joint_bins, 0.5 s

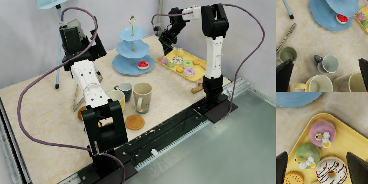R joints -14 105 83 -45 -25 -48, 413 -360 103, 44 32 -84, 61 -79 2, 79. L joints -12 57 63 -25 28 -16, 295 160 320, 73 -62 -29, -50 -77 40, 89. Camera -439 467 797, 61 -44 -66, -59 -81 0

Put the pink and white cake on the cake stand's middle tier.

128 128 129 127 127 128 226 128 128 128 128 128 128 254
